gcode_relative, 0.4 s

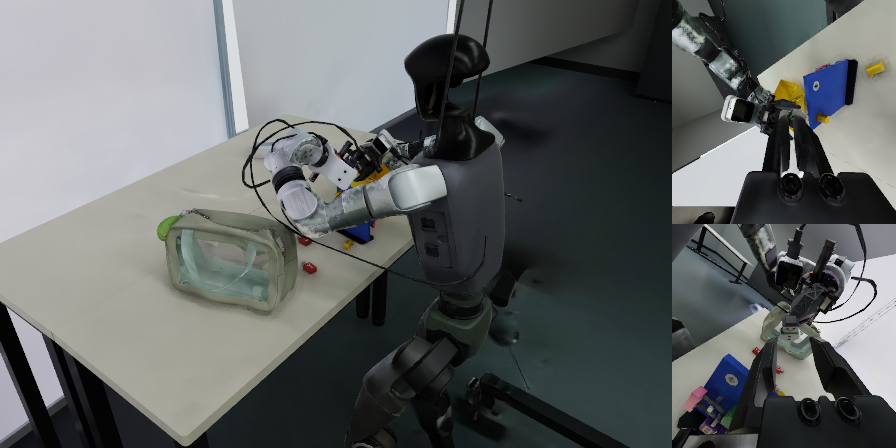R 256 -32 173, -15 99 3, 76 10 64, 34. L 240 -7 188, -13 -80 -59, 32 53 -79, 3. Camera -434 949 760, 51 -69 -52, -80 -60 0

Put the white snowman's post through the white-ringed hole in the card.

T1 G91 G1 X-1.5 Y2.3 Z1.2 A0.3 B-0.1 C0.3 S7.8
T2 G91 G1 X0.5 Y-0.1 Z0.2 A-0.1 B0.0 C0.2 S0.0
